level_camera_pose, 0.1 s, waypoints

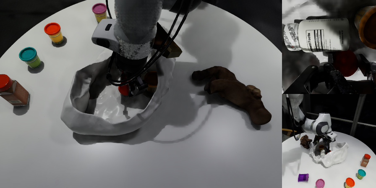R -38 539 302, -12 99 -7, 50 0 -87, 45. Camera 563, 0 89 46, 100 0 0
R491635325488599493550500413045

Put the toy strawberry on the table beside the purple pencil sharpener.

R489632326487599493550501414004
